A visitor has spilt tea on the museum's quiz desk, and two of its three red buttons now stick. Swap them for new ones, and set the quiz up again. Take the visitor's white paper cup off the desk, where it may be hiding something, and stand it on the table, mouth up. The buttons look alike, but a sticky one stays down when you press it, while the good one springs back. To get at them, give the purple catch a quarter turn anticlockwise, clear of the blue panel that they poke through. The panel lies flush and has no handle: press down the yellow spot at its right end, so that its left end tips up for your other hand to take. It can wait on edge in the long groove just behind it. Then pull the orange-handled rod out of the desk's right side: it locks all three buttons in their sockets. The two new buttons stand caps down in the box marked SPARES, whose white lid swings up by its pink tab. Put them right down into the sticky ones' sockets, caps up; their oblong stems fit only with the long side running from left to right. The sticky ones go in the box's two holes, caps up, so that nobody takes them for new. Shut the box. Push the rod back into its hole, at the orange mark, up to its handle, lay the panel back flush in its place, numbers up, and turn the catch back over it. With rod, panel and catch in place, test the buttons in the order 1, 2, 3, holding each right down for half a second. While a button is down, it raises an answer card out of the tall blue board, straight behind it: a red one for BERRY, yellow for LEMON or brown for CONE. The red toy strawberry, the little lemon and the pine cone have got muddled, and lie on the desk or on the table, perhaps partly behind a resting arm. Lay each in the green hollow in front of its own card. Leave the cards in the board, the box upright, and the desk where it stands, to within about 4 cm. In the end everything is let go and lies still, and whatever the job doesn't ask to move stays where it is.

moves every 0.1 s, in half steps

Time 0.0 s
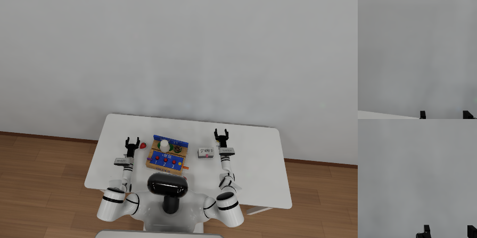C559 R585808416497498600600509503062e576763310 L431816403505498600599490495063e429768301

R476494518497494497500
R453488536492488494500
R463486529494490495500e527446565
R466472535497492497500
R457478542494490493500
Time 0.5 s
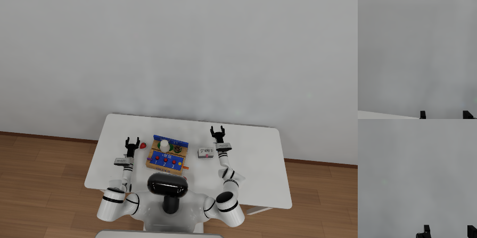C559 R578807421492503600599506508062e579755319 L431816403505498600599490495062e429768301

R438480549492484494500
R463482534495490496500
R458486525494490493500
R445492525488486492500
R432480533487482490500
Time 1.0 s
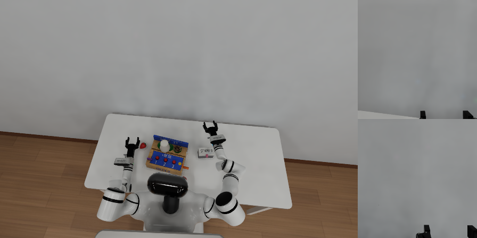C559 R564805429481512597598502519062e578746328 L431816403505498600599490495062e429768301

R433480518484482486500
R427484502482480485500
R444486498485484489500
R445486490485484489500
R439492479481482485500
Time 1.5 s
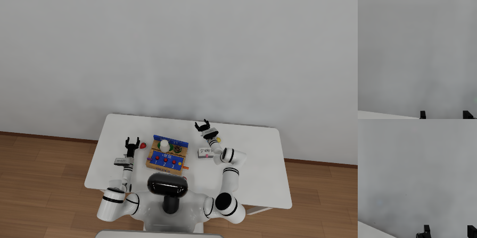C559 R547803428468531590593495535062e575727338 L431816403505498600599490495062e429768301

R449490481485484489500
R450488479485486489500
R445498466481484485500
R449492472485484489500
R454490470485486489500
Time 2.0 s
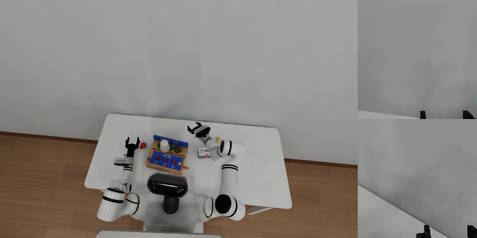C559 R534803421461547579587492548062e569712342 L431816403505498600599490495062e429768301

R450498460481484485500
R450494466485484489500
R454494466485486489500
R452500456481486485500
R450496460484484486500
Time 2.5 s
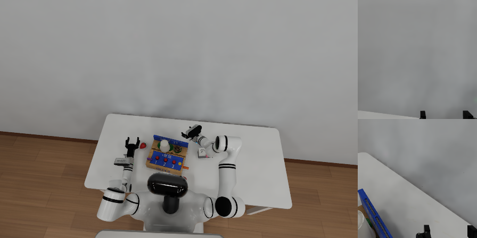C559 R522803410458564564579491560062e562699342 L431816403505498600599490495062e429768301

R450494460485484489500
R451498453482484485500
R455496460484486486500
R454496461484486486500
R453500454482484485500
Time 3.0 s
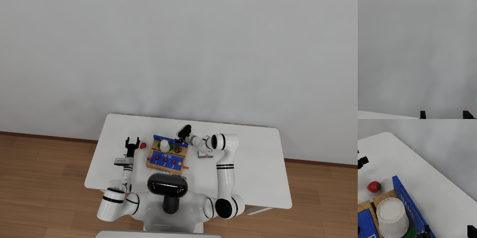C559 R510804398459578547570494571062e557692340 L431816403505498600599490495062e429768301

R457496465485486489500
R467498467486488487500
R475504469484490486500
R477504470485490489500
R490506478489494491500
